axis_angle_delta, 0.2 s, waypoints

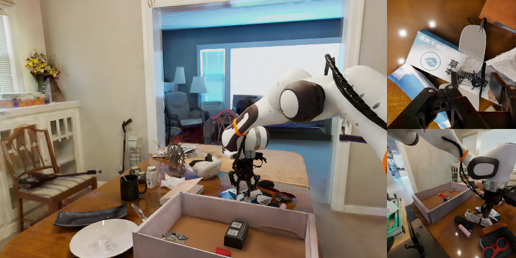R 520 -510 36, 0 0 -100, -100 -2 0, 45. Camera 197 548 539, 47 -86 -19, -88 -48 -1

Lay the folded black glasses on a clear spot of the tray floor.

position: -0.1 0.1 0.1; rotation: 0.56 0.67 -0.48 0.8; gripper: 0.4
